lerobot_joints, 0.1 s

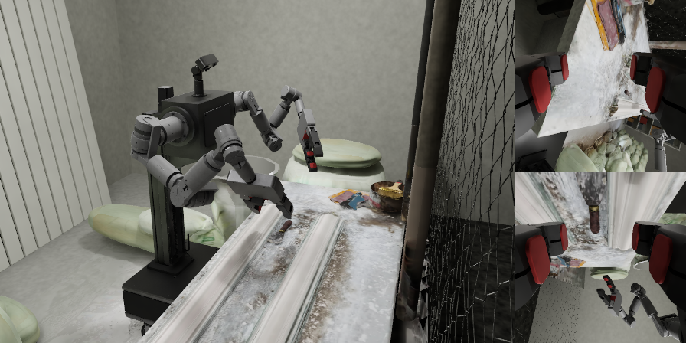R joints 163 -70 78 65 78 -119 -53, 535 -254 120, 0 71 -71, -100 0 0, 106. L joints -102 -57 53 -123 -89 111 -59, 512 378 115, 47 -66 -58, 30 -51 81, 106. Torso joints 514. Base. Head 8 52. Camera 1116 -1717 853, -38 86 -34, 91 40 0
{"right_j1.pos": 163.1, "right_j2.pos": -70.4, "right_j3.pos": 78.2, "right_j4.pos": 65.3, "right_j5.pos": 78.3, "right_j6.pos": -118.7, "right_j7.pos": -53.3, "right_grip.pos": 100, "left_j1.pos": -102.3, "left_j2.pos": -57.1, "left_j3.pos": 53.0, "left_j4.pos": -122.8, "left_j5.pos": -88.9, "left_j6.pos": 110.8, "left_j7.pos": -58.7, "left_grip.pos": 100, "t1.pos": 514.3, "forward.pos": 0.0, "left.pos": 0.0, "turn_left.pos": 0.0, "pan.pos": 7.9, "tilt.pos": 51.9}

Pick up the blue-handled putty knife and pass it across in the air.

{"right_j1.pos": 163.1, "right_j2.pos": -70.4, "right_j3.pos": 78.2, "right_j4.pos": 65.3, "right_j5.pos": 78.3, "right_j6.pos": -118.7, "right_j7.pos": -53.3, "right_grip.pos": 100, "left_j1.pos": -102.3, "left_j2.pos": -57.1, "left_j3.pos": 53.0, "left_j4.pos": -122.8, "left_j5.pos": -88.9, "left_j6.pos": 110.8, "left_j7.pos": -58.7, "left_grip.pos": 100, "t1.pos": 514.2, "forward.pos": 8.8, "left.pos": 4.4, "turn_left.pos": -0.1, "pan.pos": 7.9, "tilt.pos": 51.8}
